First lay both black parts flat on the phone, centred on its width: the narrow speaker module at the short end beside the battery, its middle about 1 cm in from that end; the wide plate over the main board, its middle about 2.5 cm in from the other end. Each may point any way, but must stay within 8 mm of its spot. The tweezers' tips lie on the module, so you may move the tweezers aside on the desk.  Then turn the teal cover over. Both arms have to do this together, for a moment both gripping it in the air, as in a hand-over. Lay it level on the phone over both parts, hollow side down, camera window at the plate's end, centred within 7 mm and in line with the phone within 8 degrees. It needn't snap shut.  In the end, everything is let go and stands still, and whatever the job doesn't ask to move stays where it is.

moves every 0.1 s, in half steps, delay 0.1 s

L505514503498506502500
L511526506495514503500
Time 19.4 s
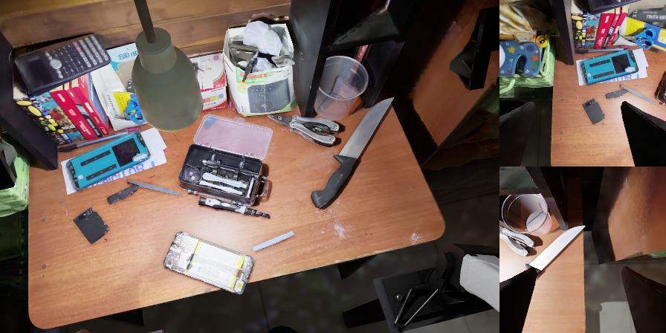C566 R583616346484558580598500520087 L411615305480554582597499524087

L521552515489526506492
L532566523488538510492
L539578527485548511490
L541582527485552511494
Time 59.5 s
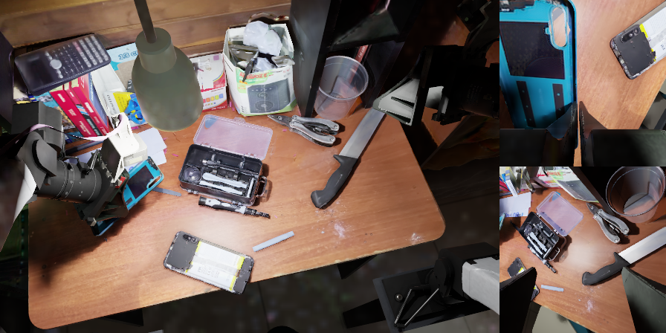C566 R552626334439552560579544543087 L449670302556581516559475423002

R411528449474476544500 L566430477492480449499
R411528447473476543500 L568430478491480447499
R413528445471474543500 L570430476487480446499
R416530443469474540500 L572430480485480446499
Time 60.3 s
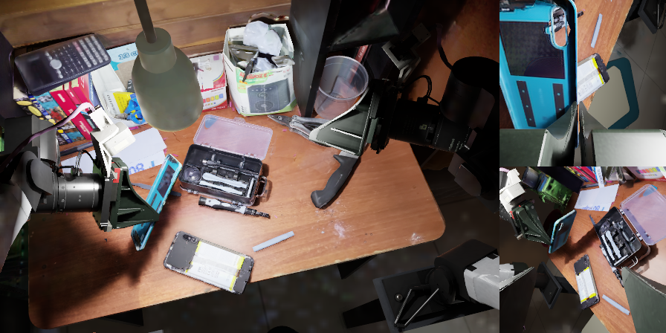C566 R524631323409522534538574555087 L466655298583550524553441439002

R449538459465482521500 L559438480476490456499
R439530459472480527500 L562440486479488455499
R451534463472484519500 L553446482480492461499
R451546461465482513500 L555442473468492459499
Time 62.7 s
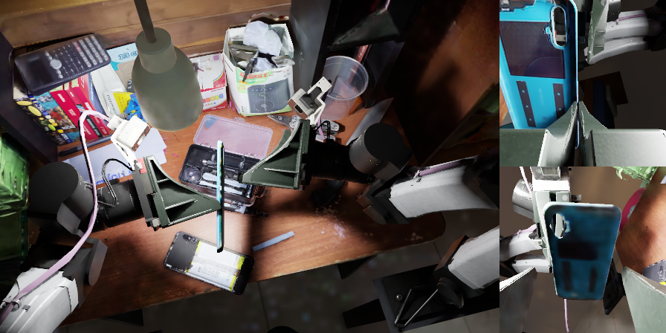C566 R497641308401490504492593537087 L490635297594503535515407466002

L500490502
L500492500
R502504498 L500496500
R502504498 L500496500
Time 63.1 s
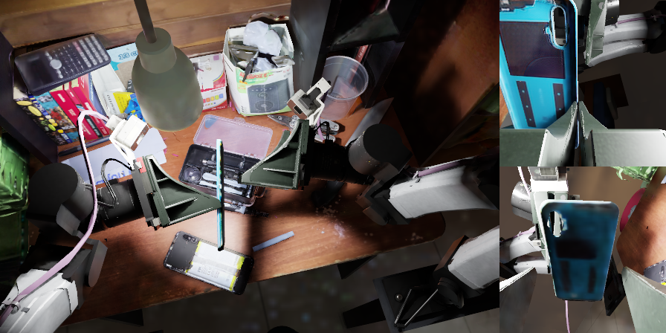C566 R497641308401490505492593536087 L489635297593502536515407466002

hold
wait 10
R494496501
R487494503499500496500
R487494503
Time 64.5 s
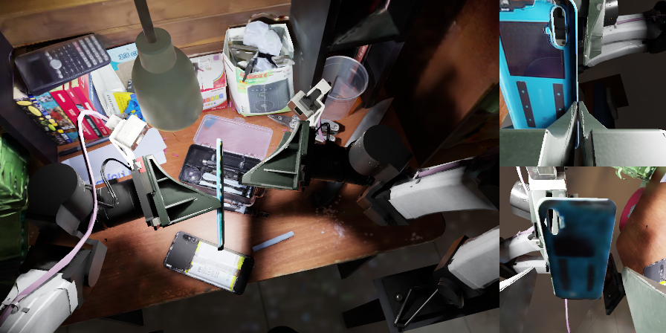C566 R497642308400491505494593535087 L489634297593502536515407465002

R483482505
R480468508507502506500
R478466510507502506500
R478468510507502506500
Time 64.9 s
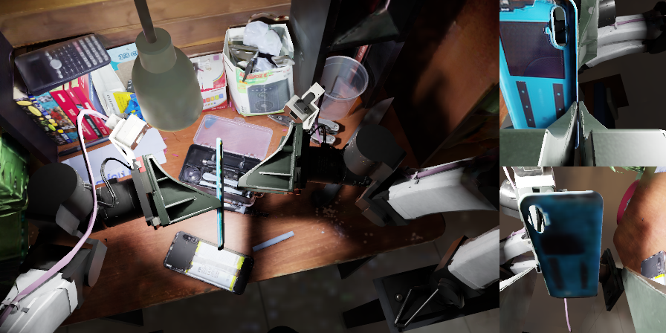C566 R495644308400495504497595532087 L489634297593502536515408465002

R476470509507502504500
R480474510507502504500
R486474509507502506500
R488476510507504506500
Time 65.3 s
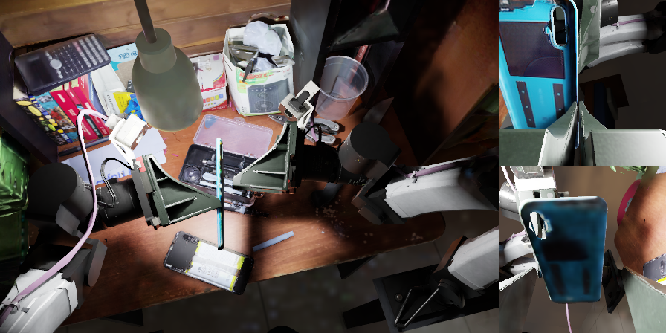C566 R493644308400496504497595532087 L489634297593502536515408465002

R488476510507502506500
R490476510507502506500
R490476510507502506500
R492482507507502504500
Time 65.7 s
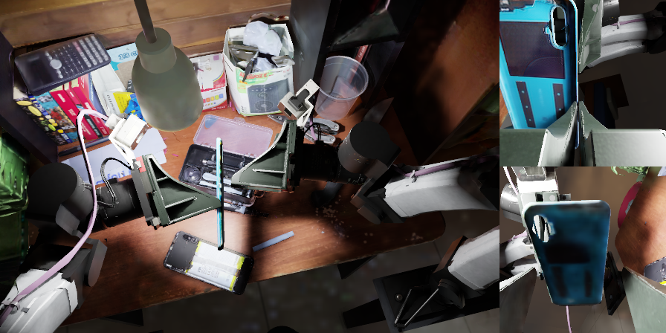C566 R493642308400494505496594533087 L489634297593502536515408465002

R495490503
R498494502
R498496500
R500496500
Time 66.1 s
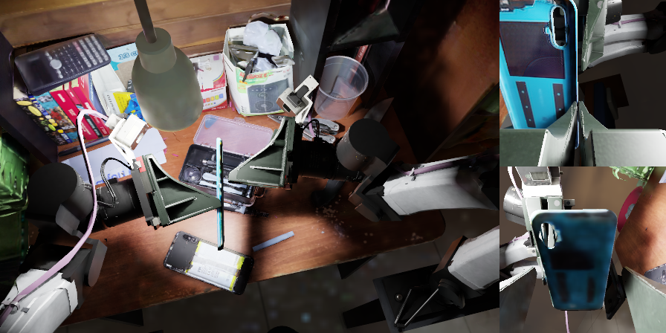C566 R492641309400493505496594535087 L489634297593502536515408465002

R500496500
hold
R500496500
R502496498
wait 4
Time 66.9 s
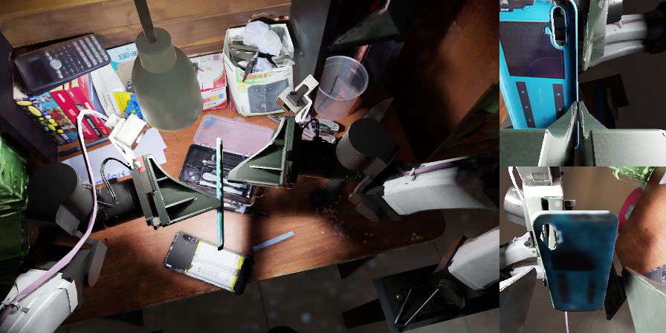C566 R492641309400493505495593536087 L489634297593502536515408465002

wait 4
R492502498
R486500499
R486500499
R483500503
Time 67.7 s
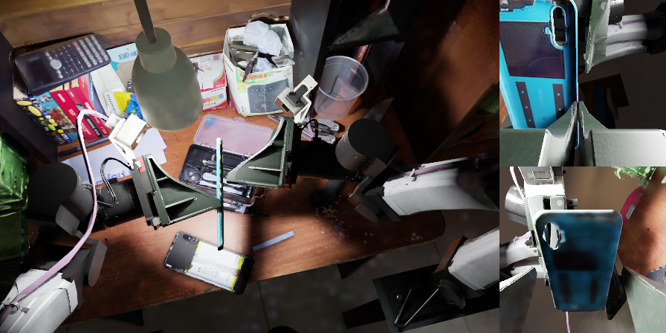C566 R491640308400493505495593536087 L489634297593502536515408465002

R481504504
R479506504
R478510506
R478512506
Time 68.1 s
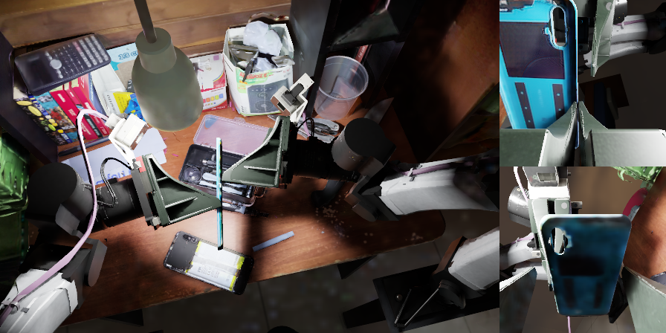C566 R489639308400492505494593536087 L489634297593502536515408465001

R482512506
R487512505
R489512504
R491512504
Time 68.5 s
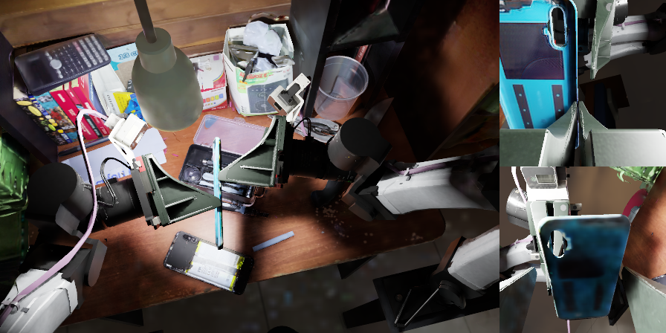C566 R488639308400492505494593536087 L489634297593502537516408465001

R491512504
R491512504
R493510503
R495508503
R500504502498500500477
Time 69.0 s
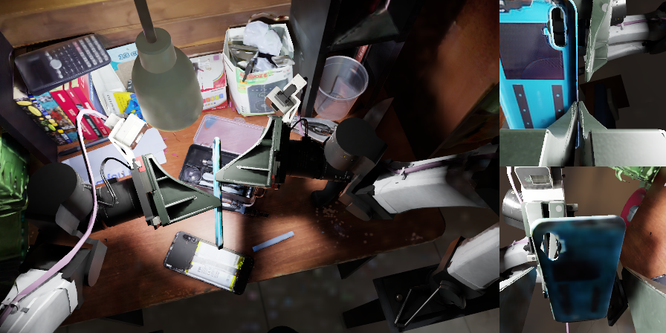C566 R487640308400493505495593535087 L489634297593502537516408465001

R500502502500500500477
R500500500500500500487
R500500500500500500487
R502500500500500500487
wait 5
R500500500500500500514
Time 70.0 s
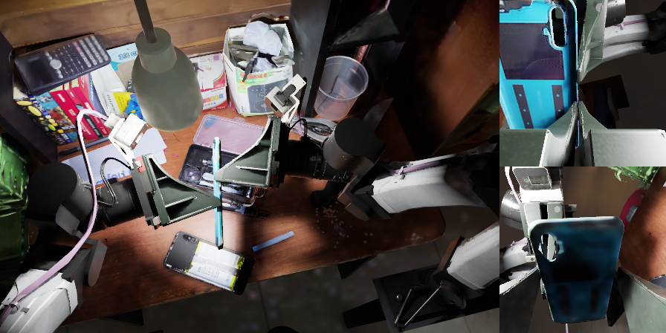C566 R487640308400493505495593535078 L489634297593502537516408465001

R500500500500500500510
R500500500500500500508
hold
hold
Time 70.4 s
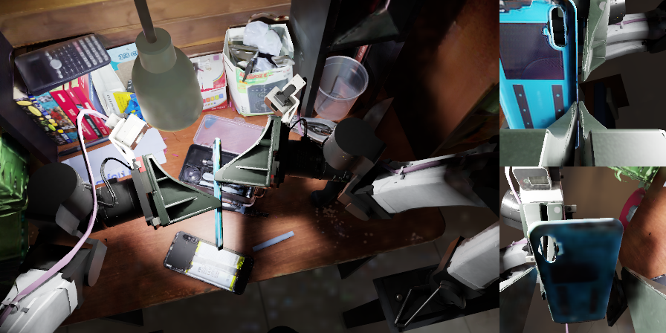C566 R487640308400493505495593535086 L489634297593502536515408465001

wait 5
R498500500
R496500499
R494500501
R492500500
R492498500
R494498499
R494498499
R494498499
